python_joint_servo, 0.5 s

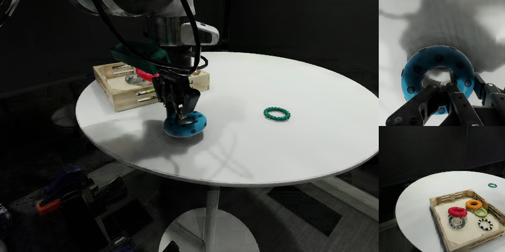R joints 14 0 -10 -150 -2 150 7, 430 34 19, -1 0 -100, 0 100 0, 30. Camera 166 -323 274, 55 65 -53, 75 -66 -2
arm.servo_j([0.239, 0.004, -0.169, -2.625, -0.034, 2.617, 0.114])
arm.gripper.move(0.030)

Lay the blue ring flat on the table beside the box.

arm.servo_j([0.225, 0.005, -0.156, -2.625, -0.037, 2.624, 0.114])
arm.gripper.move(0.000)
